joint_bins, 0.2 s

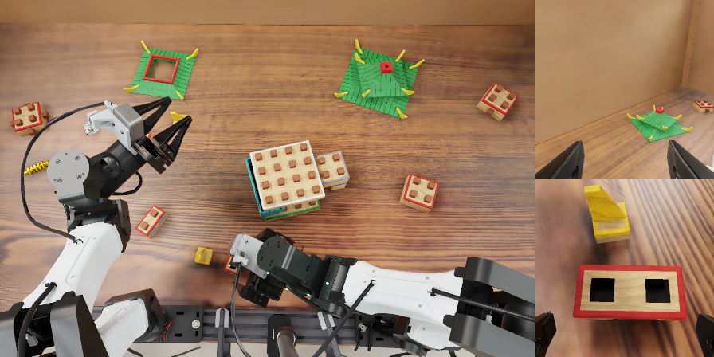R joints 70 82 24 12 -1 -1, 118 64 43, 24 65 -72, 94 -34 0, 85. L joints 12 70 23 56 57 -9, 328 180 270, 72 -69 10, -69 -72 3, 50. Camera -7 14 837, 36 2 -93, 2 -100 -1

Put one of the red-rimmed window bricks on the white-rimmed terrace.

128 134 129 133 128 128 231 128 128 127 129 127 128 133
